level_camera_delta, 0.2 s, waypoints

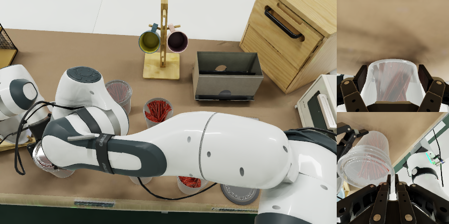R -297 708 256, -40 88 -25, 54 0 -84, 11. L -339 846 317, 33 76 -55, 86 0 51, 82. Camera 857, 3 85 53, 100 -4 0

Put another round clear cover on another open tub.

R495499501500502499489 L500500500500500500460
